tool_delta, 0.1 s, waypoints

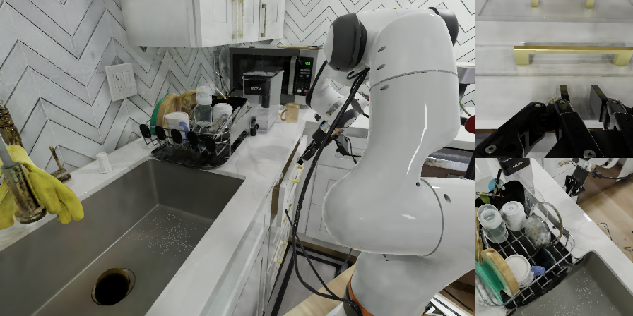R 277 503 947, -47 86 19, -39 -1 -92, 30. Camera 426, 0 46 89, 100 0 0

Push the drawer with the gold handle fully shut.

R482499512500497499501
